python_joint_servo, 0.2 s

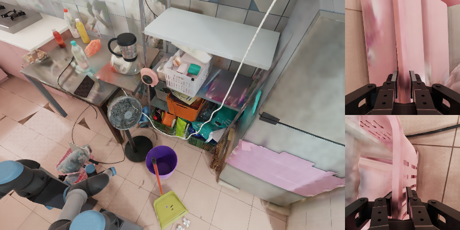R joints -129 47 15 -179 -75 49, 262 401 104, 7 51 -86, 13 -86 -50, 9. L joints -102 47 63 -221 -134 -18, 98 544 116, 73 11 -67, 68 -8 73, 15. Camera 113 -573 1789, 52 25 -81, 43 -90 0
right.servo_j([-2.245, 0.822, 0.256, -3.125, -1.300, 0.854])
right.gripper.move(0.009)
left.servo_j([-1.775, 0.820, 1.107, -3.859, -2.342, -0.318])
left.gripper.move(0.015)

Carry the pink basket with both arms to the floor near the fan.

right.servo_j([-2.248, 0.830, 0.251, -3.125, -1.304, 0.856])
right.gripper.move(0.000)
left.servo_j([-1.773, 0.830, 1.093, -3.852, -2.340, -0.315])
left.gripper.move(0.000)
